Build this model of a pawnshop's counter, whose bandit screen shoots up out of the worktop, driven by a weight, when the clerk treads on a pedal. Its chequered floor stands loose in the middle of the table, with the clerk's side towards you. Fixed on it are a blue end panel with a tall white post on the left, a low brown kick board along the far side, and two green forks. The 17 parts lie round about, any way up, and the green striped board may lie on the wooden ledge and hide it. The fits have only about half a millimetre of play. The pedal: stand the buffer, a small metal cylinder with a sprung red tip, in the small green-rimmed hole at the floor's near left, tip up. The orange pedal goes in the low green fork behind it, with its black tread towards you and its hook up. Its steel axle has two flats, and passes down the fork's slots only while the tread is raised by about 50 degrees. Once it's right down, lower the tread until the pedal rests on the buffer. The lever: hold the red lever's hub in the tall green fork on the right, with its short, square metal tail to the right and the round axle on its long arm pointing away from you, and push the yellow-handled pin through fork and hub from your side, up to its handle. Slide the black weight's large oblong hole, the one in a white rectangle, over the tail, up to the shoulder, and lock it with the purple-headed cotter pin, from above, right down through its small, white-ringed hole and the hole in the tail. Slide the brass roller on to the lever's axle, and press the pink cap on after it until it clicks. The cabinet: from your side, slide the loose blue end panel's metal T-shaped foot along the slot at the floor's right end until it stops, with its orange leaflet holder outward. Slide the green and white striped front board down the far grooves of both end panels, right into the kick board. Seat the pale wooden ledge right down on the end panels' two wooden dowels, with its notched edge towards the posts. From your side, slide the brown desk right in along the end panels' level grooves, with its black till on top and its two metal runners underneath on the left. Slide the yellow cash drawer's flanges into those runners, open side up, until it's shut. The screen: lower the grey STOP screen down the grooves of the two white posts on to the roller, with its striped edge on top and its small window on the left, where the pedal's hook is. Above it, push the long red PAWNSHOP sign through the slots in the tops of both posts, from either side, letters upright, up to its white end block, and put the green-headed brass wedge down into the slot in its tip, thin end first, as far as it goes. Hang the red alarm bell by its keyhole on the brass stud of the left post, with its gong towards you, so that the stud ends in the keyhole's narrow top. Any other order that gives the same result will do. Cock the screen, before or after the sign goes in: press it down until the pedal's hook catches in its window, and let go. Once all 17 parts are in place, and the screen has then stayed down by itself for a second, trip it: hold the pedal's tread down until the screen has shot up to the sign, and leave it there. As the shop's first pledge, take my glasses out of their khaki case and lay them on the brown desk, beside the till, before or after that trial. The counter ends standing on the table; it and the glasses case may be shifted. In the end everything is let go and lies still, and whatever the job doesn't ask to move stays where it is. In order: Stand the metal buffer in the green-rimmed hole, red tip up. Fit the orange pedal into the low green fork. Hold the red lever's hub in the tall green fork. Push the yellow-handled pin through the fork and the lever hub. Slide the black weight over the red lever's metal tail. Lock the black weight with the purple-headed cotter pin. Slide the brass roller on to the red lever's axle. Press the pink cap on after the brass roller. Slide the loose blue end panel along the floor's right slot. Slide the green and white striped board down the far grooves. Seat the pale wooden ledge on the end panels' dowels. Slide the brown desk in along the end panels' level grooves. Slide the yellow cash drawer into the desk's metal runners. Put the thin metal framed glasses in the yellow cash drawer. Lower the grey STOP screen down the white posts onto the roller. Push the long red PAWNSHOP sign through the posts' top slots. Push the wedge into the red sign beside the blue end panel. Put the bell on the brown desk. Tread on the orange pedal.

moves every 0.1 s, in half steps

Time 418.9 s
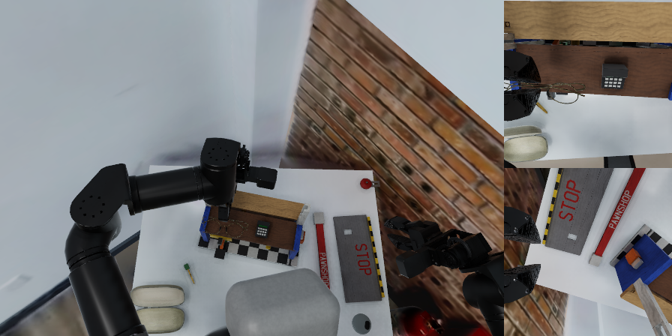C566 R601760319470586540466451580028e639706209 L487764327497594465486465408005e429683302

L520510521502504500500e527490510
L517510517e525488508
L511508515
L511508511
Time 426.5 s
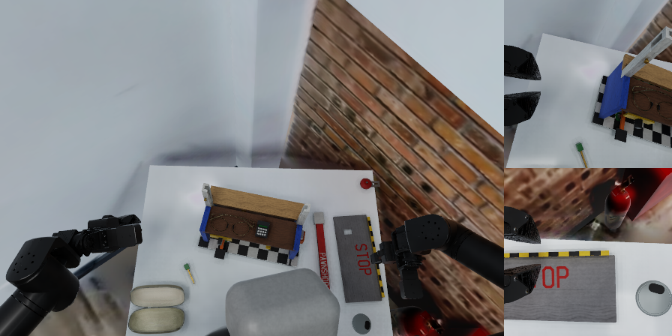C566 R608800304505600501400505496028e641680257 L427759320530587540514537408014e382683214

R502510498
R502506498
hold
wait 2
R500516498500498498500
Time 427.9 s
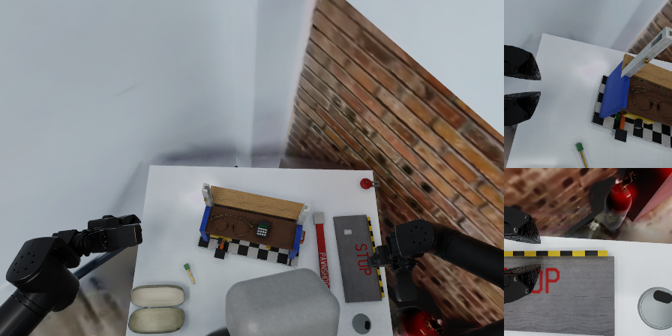C566 R608809303506600500400506494028e638681263 L427760320530587540514537408014e382683214

R502508500
R502512500
R500514498
R500510498
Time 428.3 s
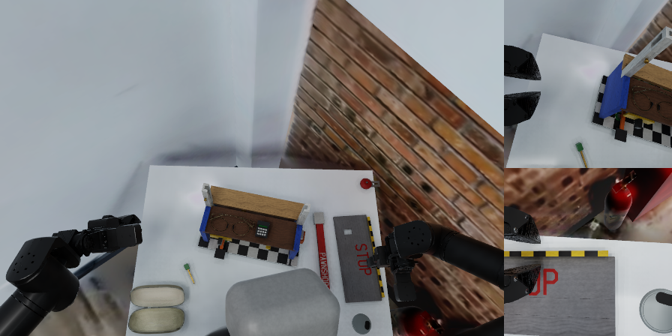C566 R608811303506600500400506494028e638682264 L427760320530587540514537408014e382683214

R500504500
hold
hold
hold
R500502500502500500473
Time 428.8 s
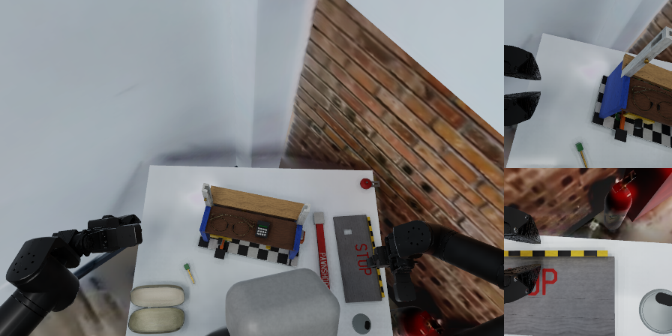C566 R608811303506600500400506493024e638682264 L427760320530587540514537408014e382683214

R500502500502500500473
R506502500500500498480
R502498498498500500493
R500498498500500500493
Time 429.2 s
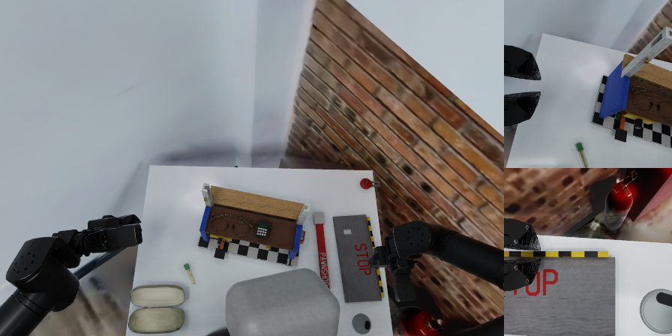C566 R608811303506600500400506493008e638682264 L427760320530587540514537408014e382683214

R500500498500500500493
hold
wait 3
R500488500
R500476500
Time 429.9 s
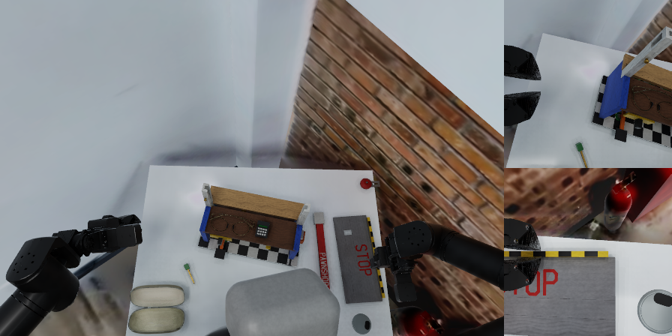C566 R608810302506600500400506493008e638682262 L427760320530587540514537408014e382683214

R502456502502498502493
R502442500504494502493
R508430503506488502493
R510426505508482503493
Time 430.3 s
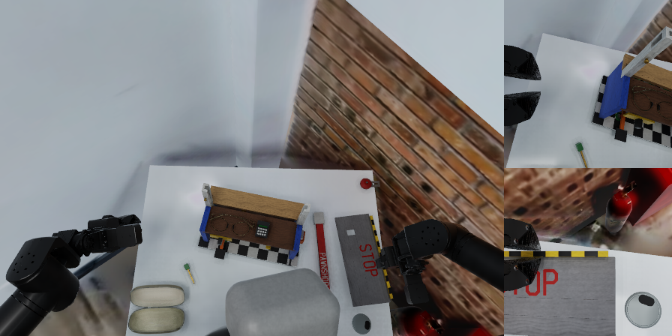C566 R609801301506600501401506488008e641680255 L427760320530587540514537408014e382683214

R509438509510486503493
R501436510512482505493
R500428506512476505493
R497434508510480505493
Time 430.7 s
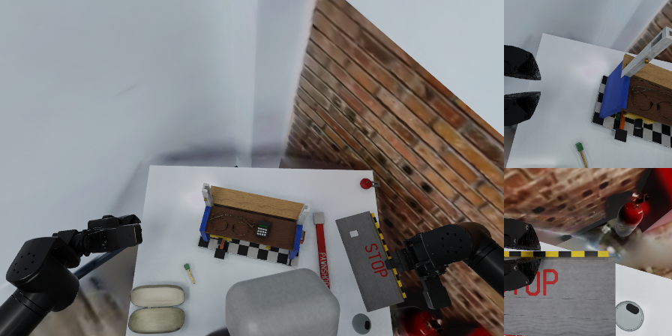C566 R611787300502600507404504472008e645684242 L427760320530587540514537408014e382683214

R483436509512478505493
R470434504512474505493
R470442504512478505493
R464446505512480503493
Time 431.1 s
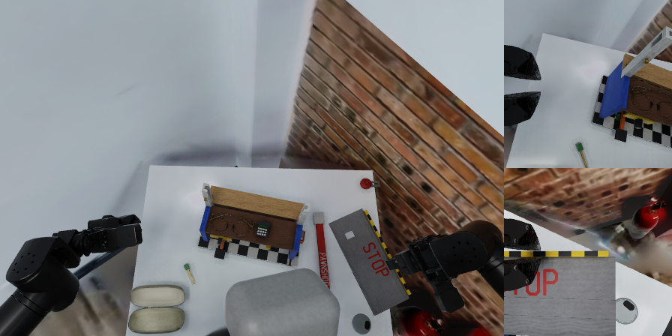C566 R606775300498599514410504457008e646687236 L427760320530587540514537408014e382683214

R452446500510476503493
R448446498510476505493
R448450498510476505493 L510498497494498500517
R442452498510476503493 L520494495488496499517
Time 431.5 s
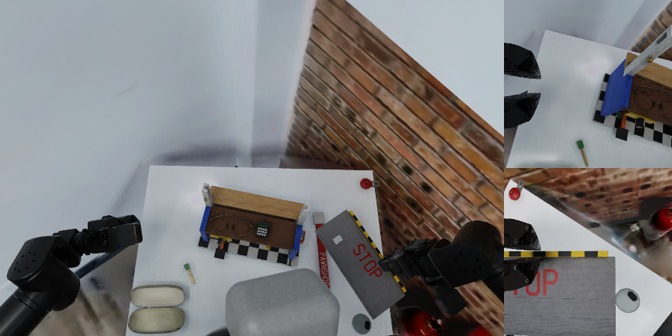C566 R596766298492598518418504443008e646686235 L427760319530588537516533407022e382683216

R442454498510476503493 L530488500488498497513
R440460498510476503493 L534484500486496497505
R436464499510474503493 L542484497482496497500
R434466497510474503493 L548482496480496497500
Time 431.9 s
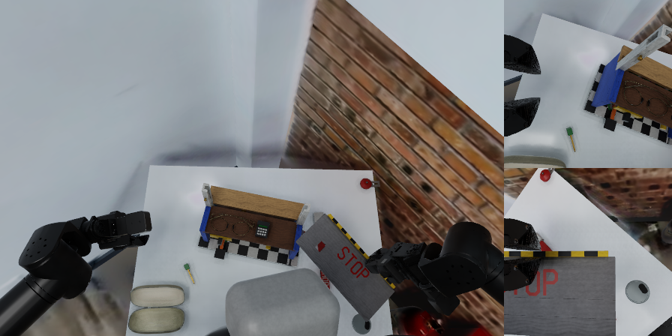C566 R585759297486597522427505432008e645683238 L433759318530591528520522405030e381684223

R434466497510476501493 L546480497480496497500
R432468497510476501493 L548480496480496497500
R432470497510474503493 L548480496478494496500
R460482497506484502493 L530486502488496497500
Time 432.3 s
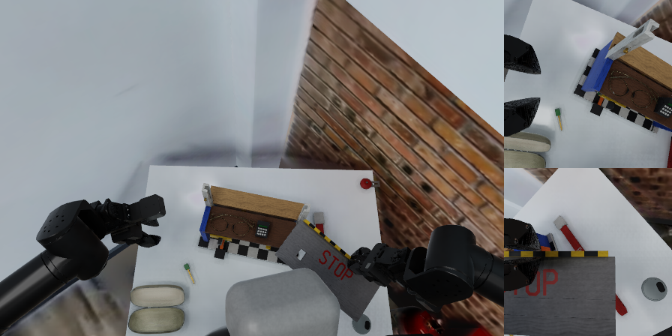C566 R570753296480595525441509420008e644674244 L442756315532594512525504403030e381684239

R460484499506484502493 L526486504488498499500
R442480498508480503493 L534486494480494497500
R429478495510476501493 L546480497478494496500
R429484493510476501493 L544480499480494497500
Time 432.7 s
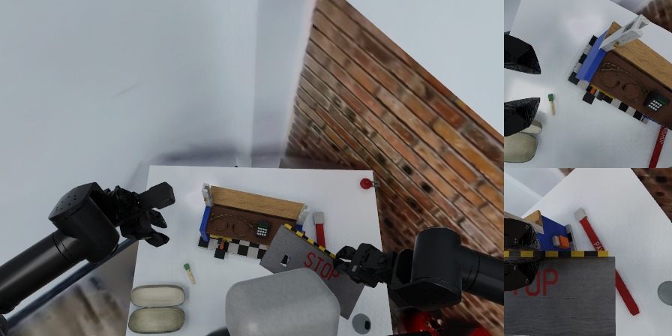C566 R558749296474593527452512413008e641666250 L449753313534594500530489405030e383683251

R427488493508474503493 L546482499480494497500
R427490493508474503493 L546482497478494498500
R458494497506484500493 L528488500488496499500
R458498495504484500493 L528488502488496497500
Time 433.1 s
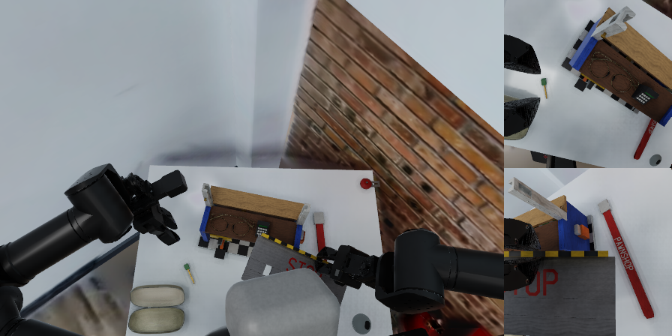C566 R546747295469591528464516408008e636658259 L456751312536593489533476409030e387682262

R440496496506480504493 L534486494480494495500
R427496493508476503493 L544484495478494496500
R455500493506484502493e468470532 L528490498486496499500
R454500497506484502493 L530490498486496499500
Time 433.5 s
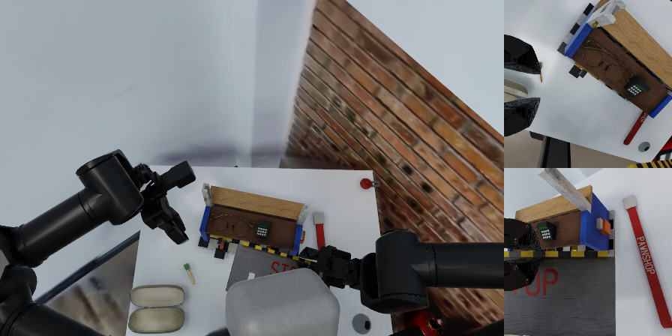C566 R536747295464589527475519405008e630653266 L461749311538590479536465414030e391682270

R440498496506480502493 L539486491478492498500
R433496495506478502493 L546484495478492496500
R438496497508480501493 L552482494473492494500e540476551
R438496497508480503493 L557480490466490495500e548462555
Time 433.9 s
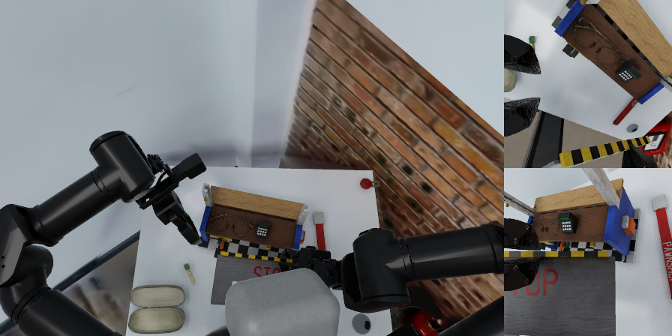C566 R524746294459587526488523403008e620647274 L470746308543584466539449424030e397681279

R462498499504488502493 L560480492464488499500
R488498499 L560482492464488499500
L561480489464488497500
L561482487464488497500
